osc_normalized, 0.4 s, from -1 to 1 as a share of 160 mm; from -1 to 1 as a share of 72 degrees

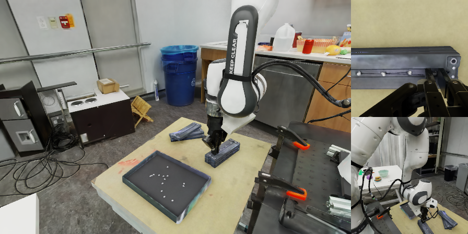R 406 -53 -60, 0 0 -100, 25 97 0, 13. Camera 180 489 398, 54 -70 -47, -81 -59 -4

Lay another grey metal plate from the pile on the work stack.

[0.007, -0.006, 0.172, 0.001, 0.000, -0.008, 0.56]
